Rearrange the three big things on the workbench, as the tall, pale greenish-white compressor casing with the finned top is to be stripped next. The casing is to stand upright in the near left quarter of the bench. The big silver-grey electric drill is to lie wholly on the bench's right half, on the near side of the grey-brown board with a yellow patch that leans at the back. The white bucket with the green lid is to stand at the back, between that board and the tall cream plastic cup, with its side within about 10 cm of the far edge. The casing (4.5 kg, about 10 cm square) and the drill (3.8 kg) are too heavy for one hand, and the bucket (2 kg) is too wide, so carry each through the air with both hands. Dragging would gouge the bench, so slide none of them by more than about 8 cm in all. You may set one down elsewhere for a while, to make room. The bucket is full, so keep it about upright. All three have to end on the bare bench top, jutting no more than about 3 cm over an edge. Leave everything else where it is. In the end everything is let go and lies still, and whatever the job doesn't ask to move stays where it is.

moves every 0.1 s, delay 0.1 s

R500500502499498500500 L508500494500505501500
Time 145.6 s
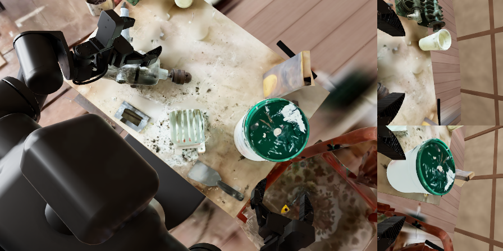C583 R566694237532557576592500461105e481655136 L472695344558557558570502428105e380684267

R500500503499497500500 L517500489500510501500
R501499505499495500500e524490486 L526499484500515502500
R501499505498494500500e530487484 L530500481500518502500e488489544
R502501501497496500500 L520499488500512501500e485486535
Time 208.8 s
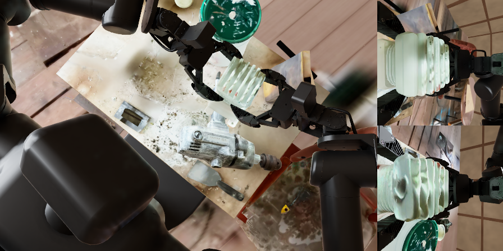C583 R529680300424544548553500585098e571647184 L529680301574548454447501415096e398637337

R476489516504498500490 L477490517501499496490
R476491516504498499490 L477492516501498496490
R475493515503498499490 L477494515501498497490
R475494515503499500490e494514515 L477496515501499497490
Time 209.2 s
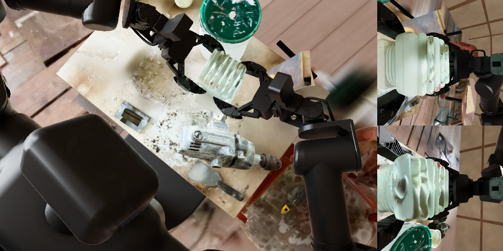C583 R518682306423544546551500586098e569651190 L517683306575548455449501414096e386634334

R476494515504499500490e493515514 L478497515501499496490
R475495514504499501490 L477498514501499496490
R475496513504499501490 L477499513501499497490
R474498512503498501490 L477501512
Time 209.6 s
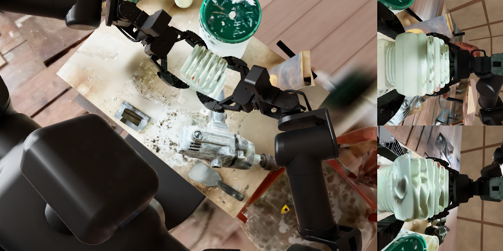C583 R507686310423544546551499586098e566657196 L506686311576548456450501414096e376632330

R474498511503498501490 L477502512
R474498511503498501490 L476502512500499497490
R473498510503498501490 L476502511500499497490
R473499510503499501490 L476503510
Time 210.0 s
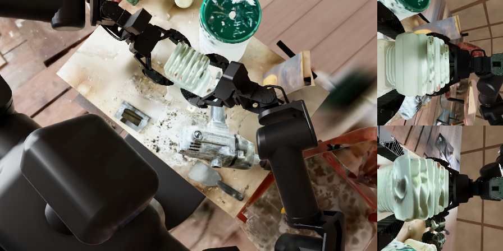C583 R496691313422544545550500587098e563662201 L495691314577548457451501413096e368629326

R473499510504499501490 L476504510501499498490
R473499510504498501490e486514512 L475504511501498498490
R472498510503498501490e486514513 L475503511501498498490
R472497510503498501490 L475503511
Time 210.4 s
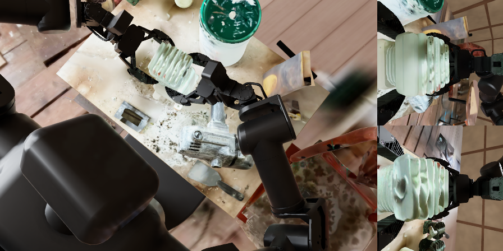C583 R484697316422545543548499588098e558667206 L484697316577548458452501412096e363626322

R473497511504498501490 L476503512501499497490
R472498511504498502490 L476504512501499497490
R471498511503498502490 L475504511500498498490
R472498511503498502490 L475504512
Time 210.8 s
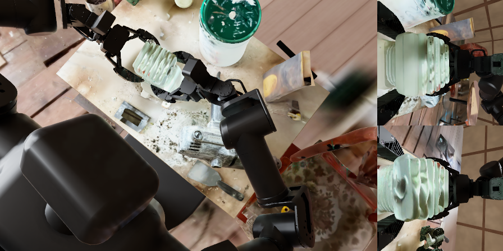C583 R473702319421545542547499588098e552671211 L473702319578548459453501412096e359623318

R472497512504498502490 L475504513501498498490
R477497511504499502490 L480504513501498498490
R481497510503499502490 L484504512
R490492508504499501490 L494499510501499497490
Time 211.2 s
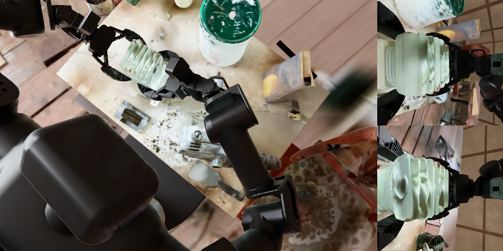C583 R464707321420544541546500589098e547674216 L463707322578548460454500411096e358622317

R496491507504499501490 L499498509502499497490
R497491507504499502490 L500498508502499497490
R497493506503499502490e494504500 L500499507
R499493504503500502490 L502499506501499498490
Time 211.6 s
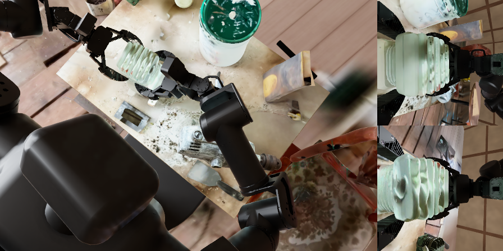C583 R462710322421545541545499589098e545675217 L461710322578548460455501411096e358623317

R501493503502500502490 L502498505501500499490
R502492503 L502496505
R503493503502500501490 L502496506501499499490
R503495502 L501498505
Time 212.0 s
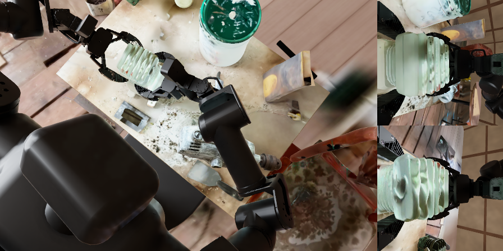C583 R462711322420544541546500589098e544676216 L461712322578548460454500411096e358624317

R503494502 L501497505
R502496501501500500490 L500498504
R502498501 L500500503500499500490
R502500500500500500490 L500501503
R502501499 L500501502
R502500500499500500514 L500501502500500500514
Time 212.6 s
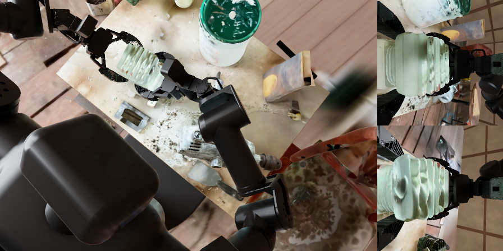C583 R462711322420544541546500589098e544676216 L461712322578548460454500411096e359624318

R502500500500500500509 L500501503500500500510
R503500500500500500507 L500501502500499501508
R502501499 L500500501500500500505
R502501499
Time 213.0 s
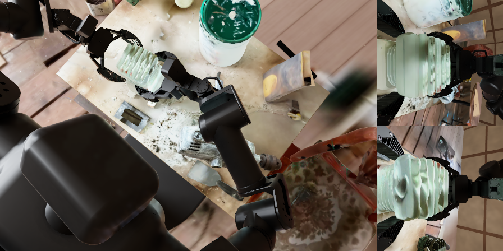C583 R462711322420544541546500589105e544676216 L461712322578548460455500411105e359624318

hold
hold
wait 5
R504498497 L496497502
R508495495 L492495504
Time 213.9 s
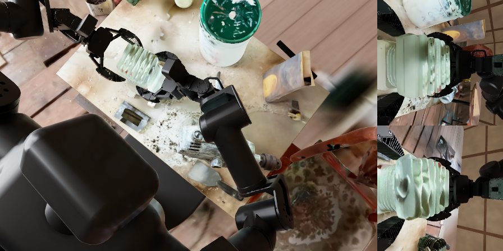C583 R463711321420545541546500589105e546675215 L461712322578548460454500411105e358623317

R518489490 L481489510
R525485487 L473485515
R519491492 L481490513
R519484491 L482484512
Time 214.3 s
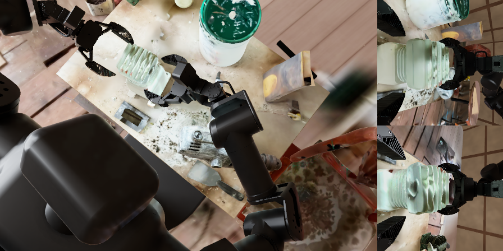C583 R471707317421545541546500589105e550673210 L453707327578548460455500411105e355619314

R525474486 L475474513
R525466490 L477467514
R517462494 L484464510
R507475498e504497498 L493477505
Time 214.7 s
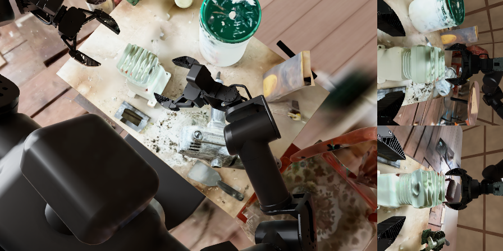C583 R479695312420544541546501589105e555669206 L445695331578548460454500411105e352613310

R503492501e498502500 L498493502
hold
hold
hold
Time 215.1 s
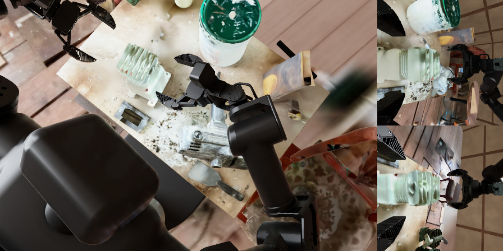C583 R480693313420545541546500589105e556669205 L444693331578548460454500411105e351611309

hold
hold
hold
hold
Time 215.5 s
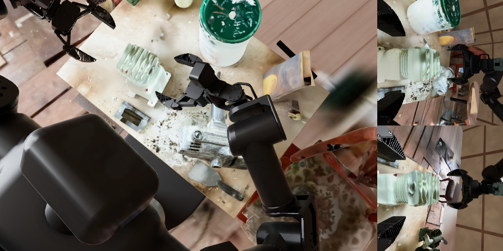C583 R480693313420544541546500589105e556669206 L444693331578548460455500411105e351611308

hold
hold
hold
hold
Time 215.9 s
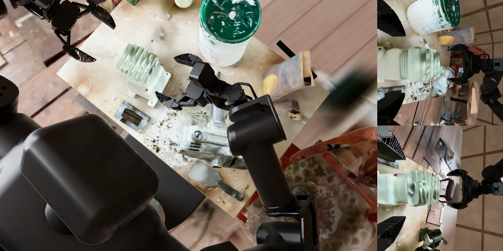C583 R480693313420544541546500589105e556669206 L444693331578548460455500411105e351611308

hold
hold
hold
hold
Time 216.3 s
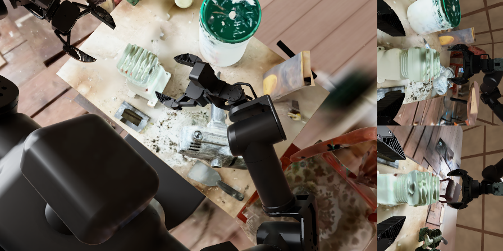C583 R480693313420544541546500589105e556669206 L444693331578548460455500411105e351611308

done
